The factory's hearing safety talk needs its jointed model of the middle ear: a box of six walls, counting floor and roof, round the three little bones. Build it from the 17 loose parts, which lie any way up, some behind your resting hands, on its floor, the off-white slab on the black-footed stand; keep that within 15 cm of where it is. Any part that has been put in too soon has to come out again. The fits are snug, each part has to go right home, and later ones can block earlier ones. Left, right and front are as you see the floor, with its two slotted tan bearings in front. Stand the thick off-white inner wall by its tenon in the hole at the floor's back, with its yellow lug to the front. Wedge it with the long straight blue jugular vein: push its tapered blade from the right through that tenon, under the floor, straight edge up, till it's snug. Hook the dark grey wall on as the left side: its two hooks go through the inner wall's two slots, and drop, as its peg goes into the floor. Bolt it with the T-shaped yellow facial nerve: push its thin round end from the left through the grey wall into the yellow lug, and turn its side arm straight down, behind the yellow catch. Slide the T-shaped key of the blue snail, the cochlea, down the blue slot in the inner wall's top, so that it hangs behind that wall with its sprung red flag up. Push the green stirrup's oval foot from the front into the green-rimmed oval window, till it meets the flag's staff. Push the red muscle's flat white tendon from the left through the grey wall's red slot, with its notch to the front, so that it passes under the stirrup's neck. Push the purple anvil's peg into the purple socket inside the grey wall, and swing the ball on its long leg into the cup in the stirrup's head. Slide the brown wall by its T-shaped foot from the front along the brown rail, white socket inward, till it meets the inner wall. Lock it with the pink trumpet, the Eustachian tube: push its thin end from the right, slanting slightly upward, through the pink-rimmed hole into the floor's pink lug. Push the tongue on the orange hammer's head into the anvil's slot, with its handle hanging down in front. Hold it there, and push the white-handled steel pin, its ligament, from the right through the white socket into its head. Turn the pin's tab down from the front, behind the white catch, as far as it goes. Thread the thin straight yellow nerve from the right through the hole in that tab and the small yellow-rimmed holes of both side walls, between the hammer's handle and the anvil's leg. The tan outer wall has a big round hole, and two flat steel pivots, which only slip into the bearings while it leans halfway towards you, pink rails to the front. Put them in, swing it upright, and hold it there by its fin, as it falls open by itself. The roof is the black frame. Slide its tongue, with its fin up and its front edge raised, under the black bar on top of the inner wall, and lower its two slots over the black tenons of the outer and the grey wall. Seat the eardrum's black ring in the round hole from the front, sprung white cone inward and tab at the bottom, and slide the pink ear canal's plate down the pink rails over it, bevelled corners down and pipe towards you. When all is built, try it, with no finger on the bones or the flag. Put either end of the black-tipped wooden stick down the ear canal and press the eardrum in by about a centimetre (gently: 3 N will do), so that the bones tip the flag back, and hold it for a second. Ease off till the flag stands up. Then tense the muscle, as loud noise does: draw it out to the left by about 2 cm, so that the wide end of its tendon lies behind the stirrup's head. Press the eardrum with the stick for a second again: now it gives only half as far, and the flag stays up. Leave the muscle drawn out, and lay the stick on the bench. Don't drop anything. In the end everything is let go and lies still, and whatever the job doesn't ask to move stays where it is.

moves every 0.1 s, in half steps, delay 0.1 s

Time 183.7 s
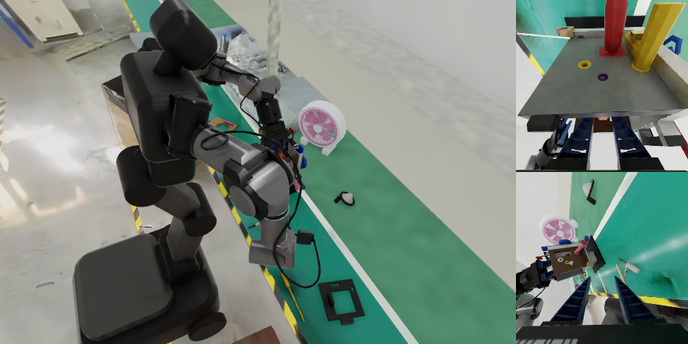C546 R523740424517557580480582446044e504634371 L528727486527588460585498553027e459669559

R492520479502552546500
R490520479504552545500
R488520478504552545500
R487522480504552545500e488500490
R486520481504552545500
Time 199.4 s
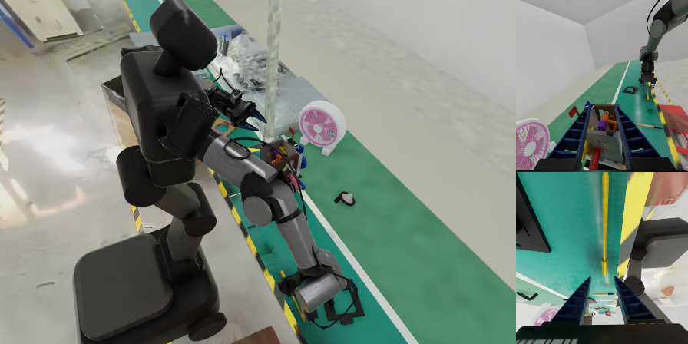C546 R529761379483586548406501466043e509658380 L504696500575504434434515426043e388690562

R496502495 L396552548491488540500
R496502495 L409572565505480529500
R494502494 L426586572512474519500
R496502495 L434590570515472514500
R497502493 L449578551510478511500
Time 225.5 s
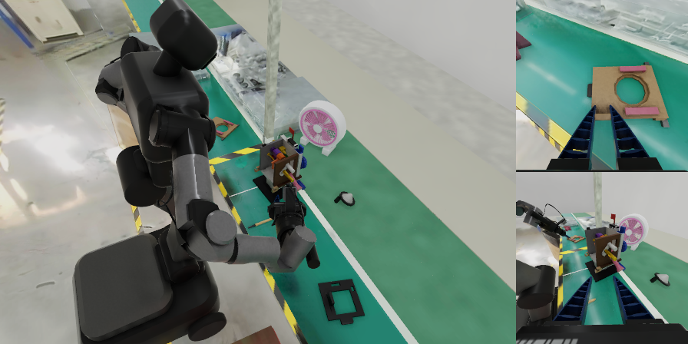C546 R526723437497533594600499504040e474663358 L439766587537571559585500447024e357680542

L499486494
L499468494
L499456497
L499454502
L500474500
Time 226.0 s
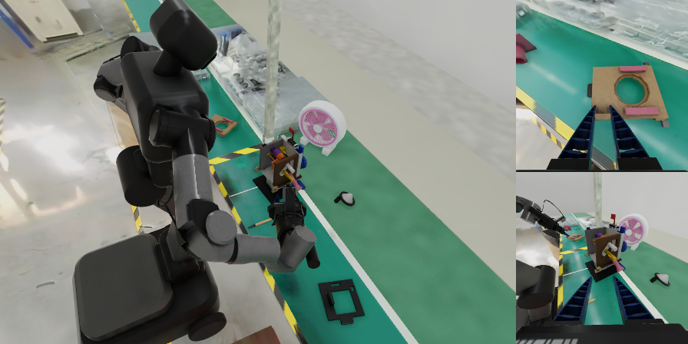C546 R526723437497533594600499504040e474663358 L439760586537572559585500447024e356677544

L502490501
hold
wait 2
L517484485503510492490
L535472468502520485490
L553458443504532479490
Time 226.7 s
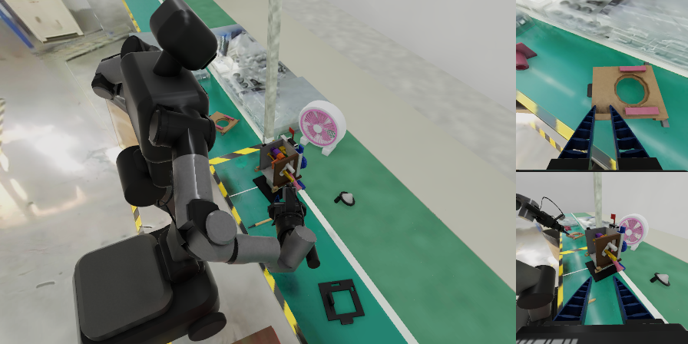C546 R526723437497533594600499504040e474663358 L442756585542570558582498443024e354674543

Re518476497 L564448429506540475490
Re524470496 L569442414507546474490
R496508500 L568438411508550472490
R498498503495494482490 L568436408511552471490
R500488504491492466490 L565434413517552470490
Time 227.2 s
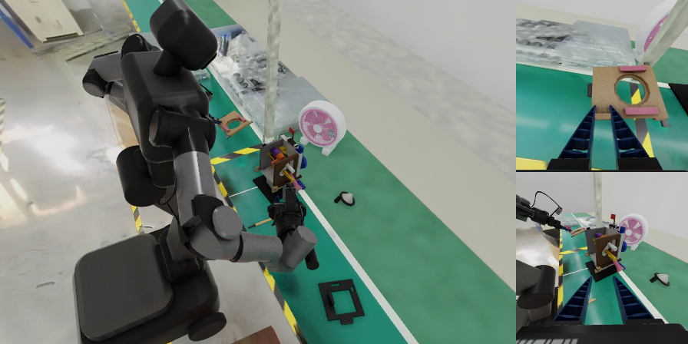C546 R526723437497534594600496505038e476658358 L460741565577551537550487414024e350670537

R498482503489486453494e490458486 L561434415518552471490e498530413
R497484498489480443500e487462487 L558434420520550472490
R498486492488476440500 L558430423522550469490
R501486487491476440500 L556432422525552471490e532554464
R506484480494474439500 L553434427527550472490e535550496
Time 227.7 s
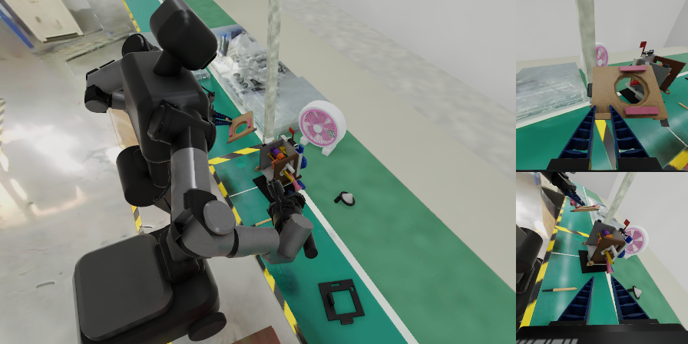C546 R526719436501543590584451523031e473652355 L476723542597524500500498400024e351677524

R509482475493470441500 L552432429528548470490
R513478473493470441500 L550430425531550470490
R517474470493470441500e478514498 L548428424533550471490
R516470467490470441500e478514498 L547428426535548470490
R520464468491470440500 L548424421538548470490
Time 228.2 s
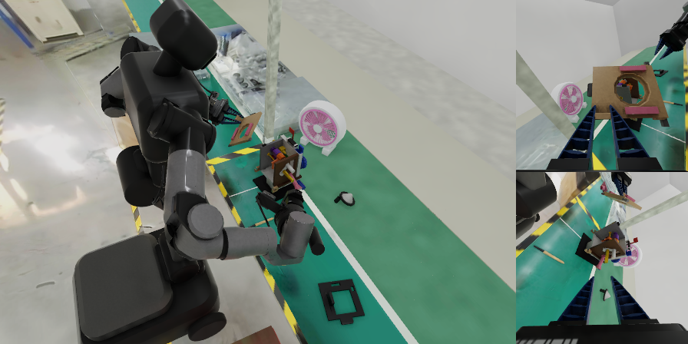C546 R528714429501549587537419546031e468653354 L488706523592506461461531413024e362688533

R521460471491470440500 L546422420541544469490
R521460471490472441500 L543420421544542468490
R520454472488472440500 L545420422547536466490
R518452476489470439500 L547418426550528463490e606514565
R517450480489470439500 L552424429547516459490e603518539
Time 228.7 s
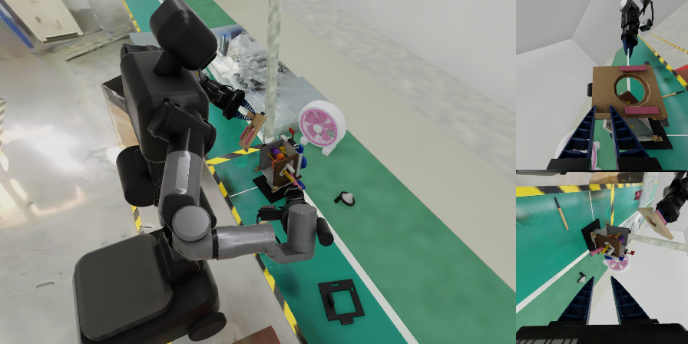C546 R533704421506556583475421556031e465654354 L500688505574506433450572452024e382694553

R516450482488472440500 L556430431547508456490
R515448488490474441500 L567448424540500452490
R513448491490474441500 L579460420536494447490
R511448498490474441500 L585490411526496452490
R512446503491474442500 L586508405519502455490
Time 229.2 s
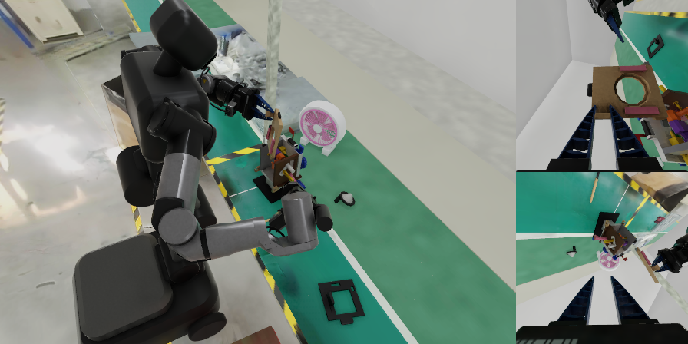C546 R537691418516558579426454549031e461656354 L518676488576502435487598487024e407700554

R508446510491474442500e492534509 L579528401519510462490
R506446513493474441500e494536510 L572534401519514467490
R503446521494472439500 L563536400524518470490
R500452526490470441500 L550536406527516477490e612454510
R500472519494482465500 L531524437520512484490e555494466
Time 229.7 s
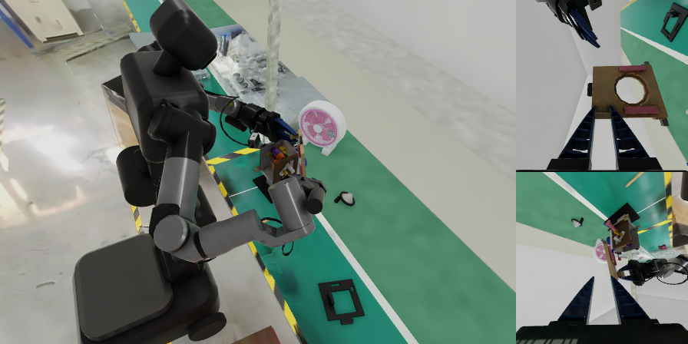C546 R538678420526554580404504528031e460662356 L537683465569491428520598506024e432697552

R500484526496482473500 L518516445513510487490
R499490539491474466500 L523516453516506486490
R505504553495480478500 L513510468510504492490
R513520554499494494500 L503498488
R507520533
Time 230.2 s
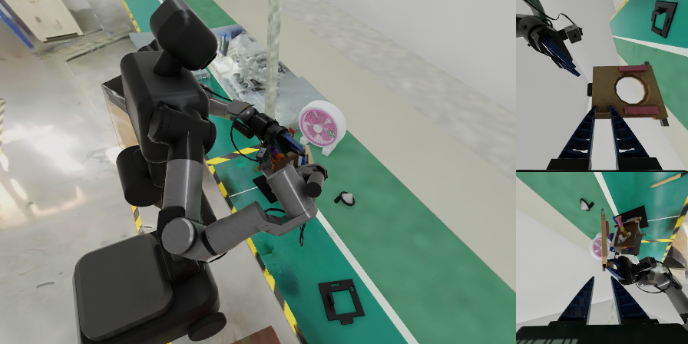C546 R539676429526552582405529512031e463665357 L542687454563494422531593517024e441697544

R499506513
hold
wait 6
R502512515
R503524528502502501500
R504526535
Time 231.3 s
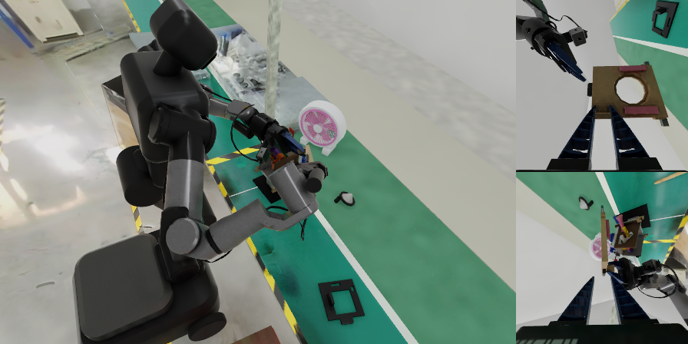C546 R540679434526552581405529512031e465666358 L542687454563493422531594517024e441697544

R505524536
R509524539
R510524537
R510522537
R508522536
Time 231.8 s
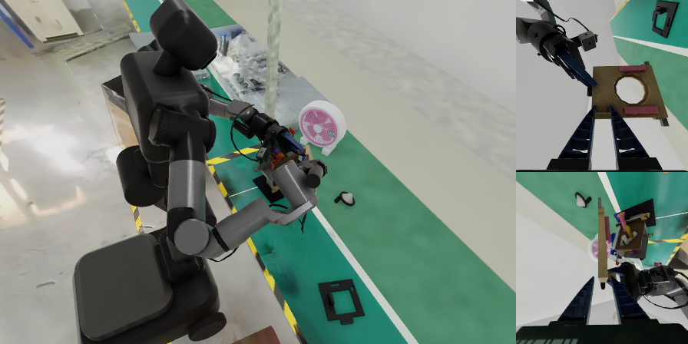C546 R543686443526551582405528513031e467668359 L542687454563493422531594517024e441697544

R503512521500500500470
R500504507500500500470
R500500500498500499483
R499500502500500500490
R500500500500500500490
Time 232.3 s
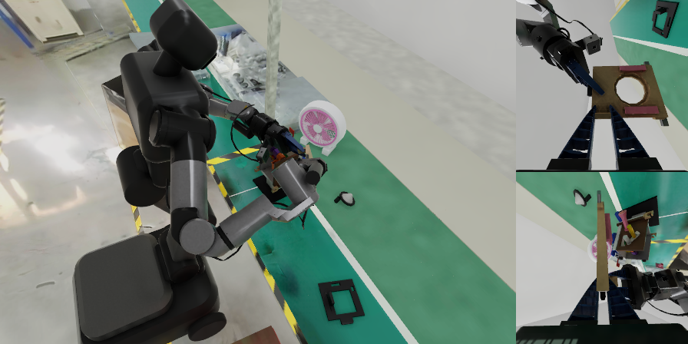C546 R544688446527551582405528513012e469669360 L542687454563493422531594517024e441697544

R498500499500498500490
hold
hold
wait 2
L500502500500500500515
L500502500500500500515
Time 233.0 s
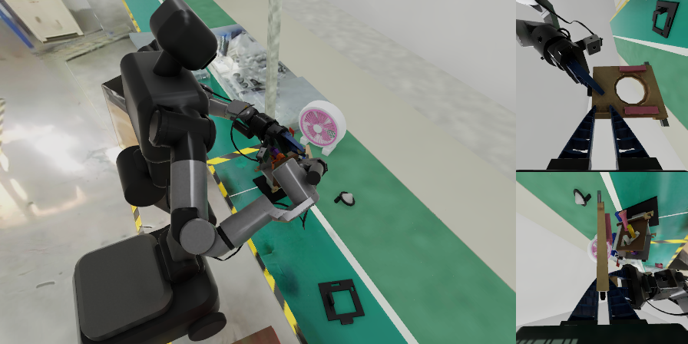C546 R544688446526551582405529513012e469669360 L542687454563493422531594517024e441697544

L502502501500500500513
L500504500
L501506503
L501506503
L500506500
L484508521
L470510540
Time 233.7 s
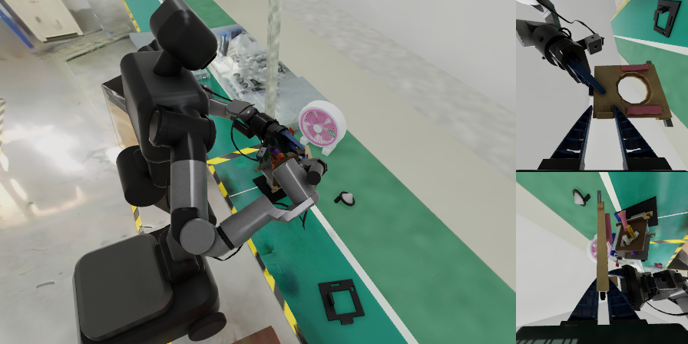C546 R543688446526552582405528512012e469669360 L541686454562493422532593516038e440697544

L458512559500498504500
L451510566497498505500
R481510485506496509490 L448506578482494522500
R461522473514492516490 L450504587466492538500
R437540453518490528490 L448508593462490542500e405496537
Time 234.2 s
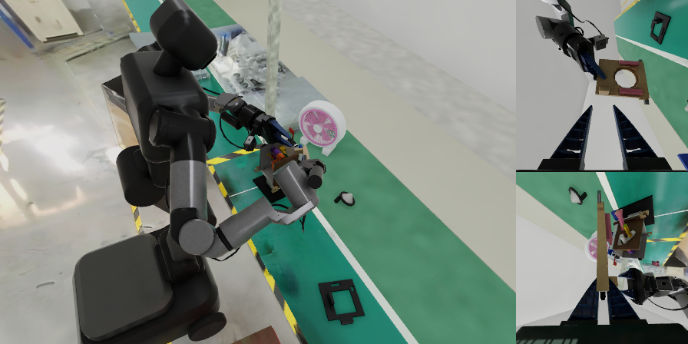C546 R540689445522550584404525510012e468670360 L530686470565492424521598507038e425698554

R418550446519484533490 L450514598458488544500e396496526
R403550462512480529490 L447524594457486546500
R393546486507476523490 L446528589457484549500
R387530528498472506490 L444536578459484550500
R390518558495472490490 L441540567460484548500e407462519
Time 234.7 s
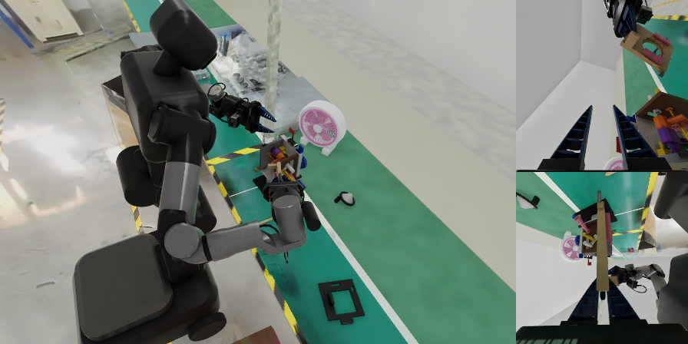C546 R517699438496543590400504494012e458674362 L517689492576493436482593468038e402693563

R395512583494472472490 L434548555460482548500e409458513
R403516593496474462490 L431552549460482548500
R410532594499476452490 L425560540458484551500
R415550589502478444490 L422564538461482551500
R427566574503482443490 L417570537459484550500
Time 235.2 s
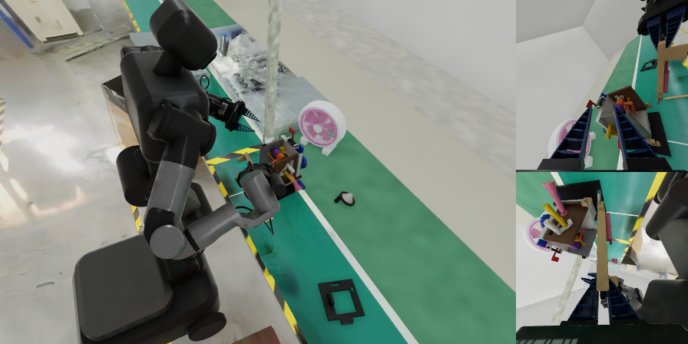C546 R495706458492551586411536471012e445679366 L500701505585507448455559433038e380682565

R437576562504484441490 L416574539457484549500
R458572547503488454490 L417576545458484547500
R478560538501494468490 L418576547458486547500
R503548528501498484490 L432562544468488539500
R516538524 L446548537477490528500e469470485
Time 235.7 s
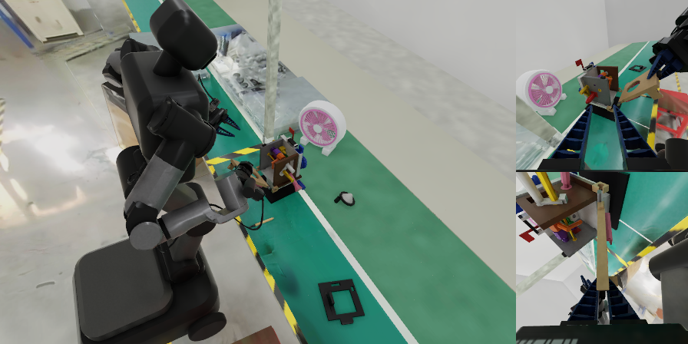C546 R486724470505551586439570463012e427685378 L480717515585523454451509414038e363671560

R516518515 L471526520489496514500e481488485
R505504510 L489512510
R500500504 L496504502
L497504501
L497504501
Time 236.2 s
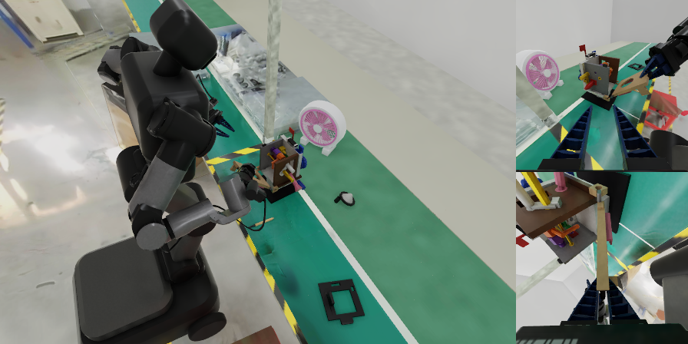C546 R488728473505551586439570463012e428688380 L475721519585527454453498412038e360668558

R498498503 L497504501
R498498503 L497504501
L497504501
L497504501
L497504501
L497504501
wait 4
R503504502
R507506504502498501490
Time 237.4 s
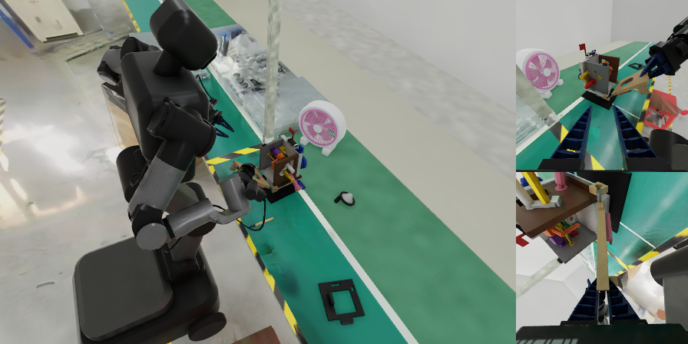C546 R488728473505550586439570463012e429688380 L475722519584528454453498412038e359668558

R508508505
R507508504
R505508503
R505508503
R507508504
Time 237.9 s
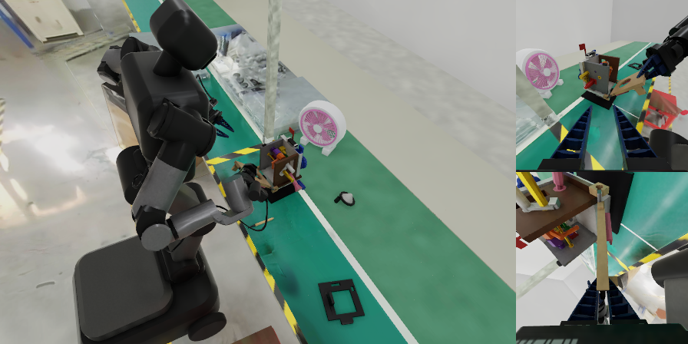C546 R489729474504550587439570463012e431690381 L475722519584528454453498412038e359668558

R507506504
R507506504
R505506503
R508508503
R508508503
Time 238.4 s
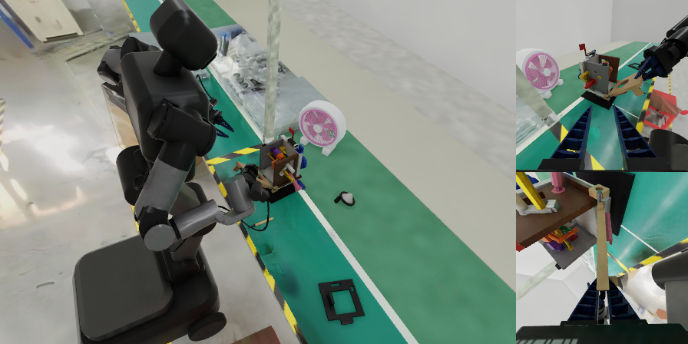C546 R491731475504550587439570463012e432691382 L475722519584528454453498412038e359668558

R507506504
R505506503
R505506503
R507506504
R505504503
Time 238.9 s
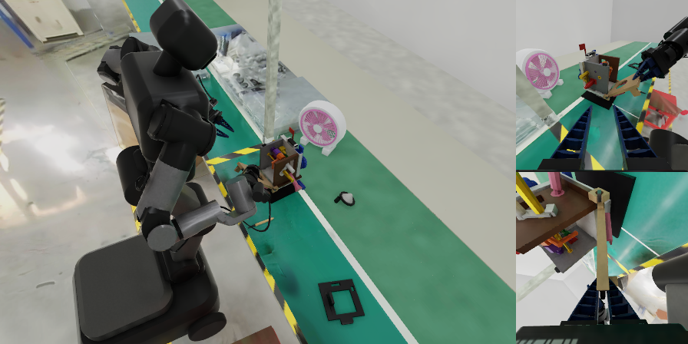C546 R492732476504550587439570463012e434692382 L475722519584528454453498412038e359668558

hold
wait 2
R507498504497502505490
R509492508494502513490
R514488509491500514490
R514488509491500514490
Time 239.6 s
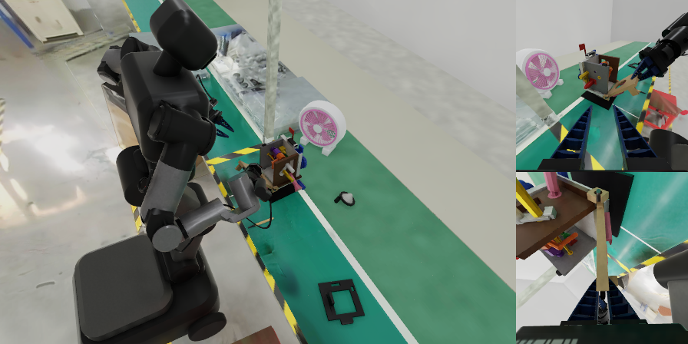C546 R493731477502552585434565462012e437694383 L475722519584528454453498412038e359668558

R515490507491500514490
R515490507491500514490
R516490508490500515490
R516490508489498514490
R516492508490498512490
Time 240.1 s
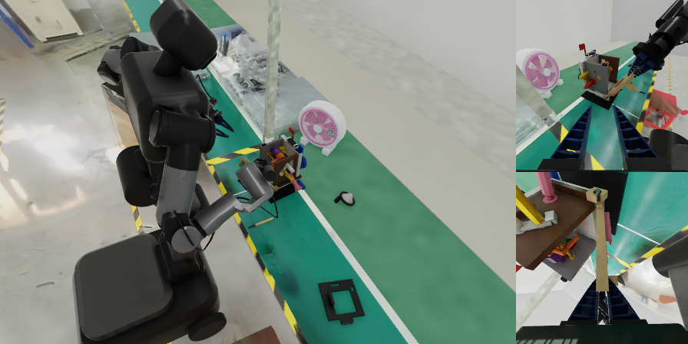C546 R496728479494559581426552457012e449697383 L475722519584528454453498412038e359668558

R516492508491498514490
R519492507491500514490
R518494509491500514490
R518494509490498515490
R519494507490498515490
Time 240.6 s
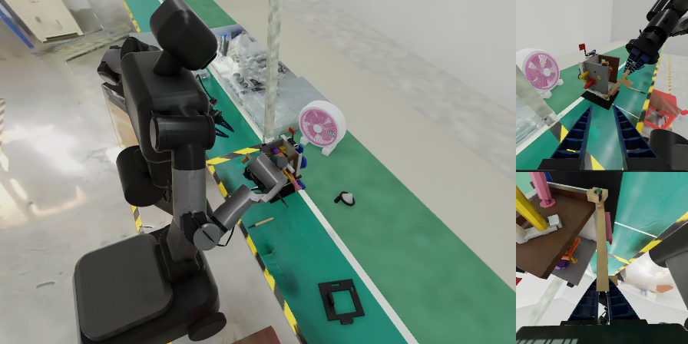C546 R499726481486563576420538453012e463699386 L475722519584528454453498412038e359668558

R519494507489500514490
R518496509489500514490
R518496509491500514490
R519496507491500514490
R519496507490500515490
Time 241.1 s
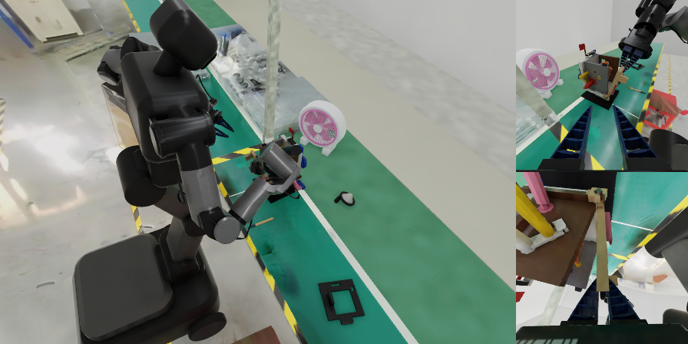C546 R503725483476567570416522451012e476698391 L475722519584528454453498412038e359668558

R519498507490500515490
R519498507490498515490e556478509
R520498510490500515490e558474506
R518500509489500514490
R518500509489500514490
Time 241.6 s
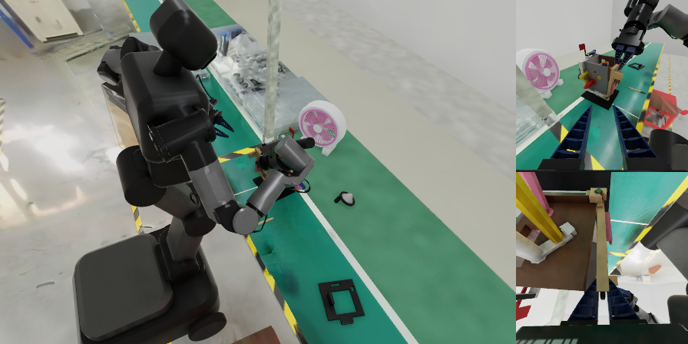C546 R507724486467569565414506449012e488694394 L475722519584528454453498412038e359668558

R514500504494500510490
R507500500e514490500
Re507492493
hold
hold
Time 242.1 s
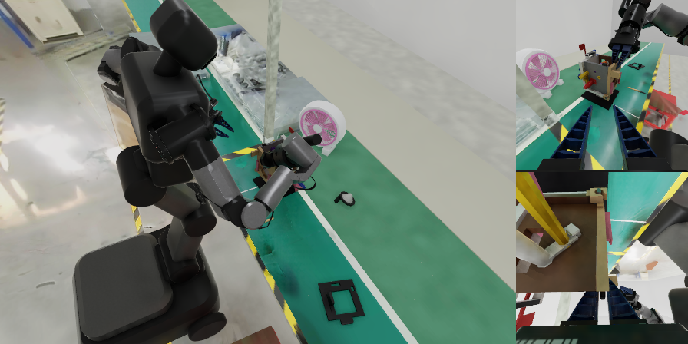C546 R509724487463569562414500449012e493692397 L475722519584528454453498412038e360668558

hold
L504500493484498506515
L510500485471496512515
L515502476456494517508
L517504473445492520500
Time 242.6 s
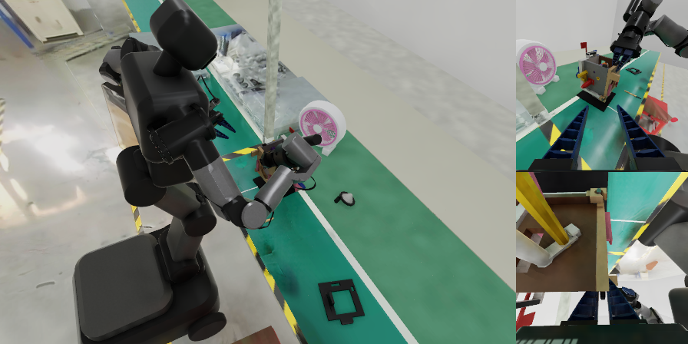C546 R509724487463569562414499449012e494692397 L476722517584526452455482412052e361670559

L518504469441492522500
L518502469440492524500
L519502470440492524500
L519502470441492522500
L519502467439492521500
